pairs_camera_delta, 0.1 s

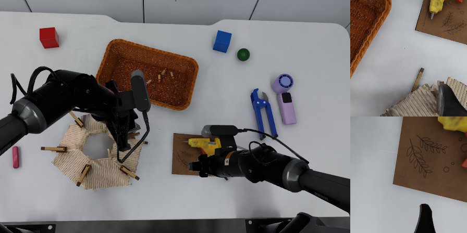R 85 129 791, -36 17 92, 93 1 36, 50. L -97 14 697, 34 25 90, 25 90 -35, 21. Camera 862, 7 -38 -92

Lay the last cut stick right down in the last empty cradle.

R: position x=-27 y=-2 z=-18 rotation rx=+5.7 ry=-7.3 rz=+7.0 | L: position x=+34 y=-4 z=+24 rotation rx=-1.8 ry=-3.5 rz=+6.0 grip=+6
